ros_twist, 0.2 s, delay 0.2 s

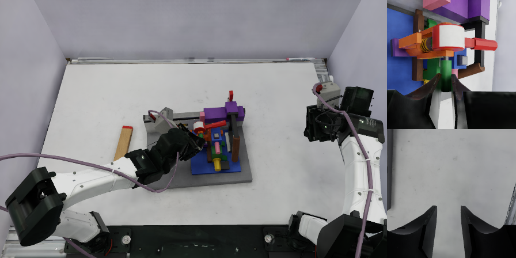R 276 -351 205, 63 12 -77, 19 -98 0, 31. L 266 -9 165, 78 -42 -46, 7 -67 74, 14. Camera -168 9 954, 52 0 -86, -1 -100 0

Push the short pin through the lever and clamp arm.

right_twist: {linear: {x: -0.002, y: 0.004, z: -0.003}, angular: {x: 0.02, y: 0.00, z: 0.00}}
right_gripper: {position: 0.032}
left_twist: {linear: {x: -0.155, y: -0.061, z: -0.080}, angular: {x: 0.07, y: 0.36, z: -0.53}}
left_gripper: {position: 0.000}
